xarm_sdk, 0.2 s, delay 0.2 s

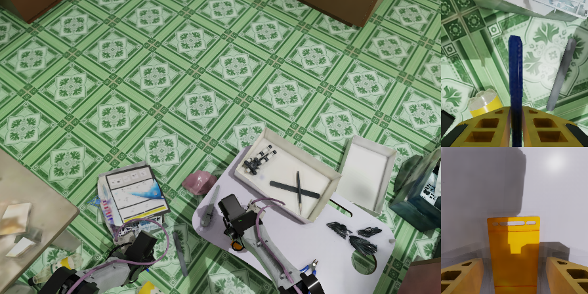R 338 -56 274, 8 -4 -100, -37 -93 0, 50. L 213 268 199, 18 12 -98, 67 -74 4, 8. Camera 159 -15 1321, 42 7 -91, 17 -99 0
right.set_servo_cartesian([337.7, -56.4, 274.2, 179.9, -5.3, -21.9])
right.set_gripper_position(446)
left.set_servo_cartesian([213.3, 267.9, 199.3, 177.8, -12.4, 42.7])
left.set_gripper_position(74)

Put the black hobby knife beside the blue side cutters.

right.set_servo_cartesian([341.8, -58.3, 302.2, 180.0, -5.2, -21.5])
left.set_servo_cartesian([218.8, 236.9, 238.8, 180.3, -11.5, 32.5])
left.set_gripper_position(40)
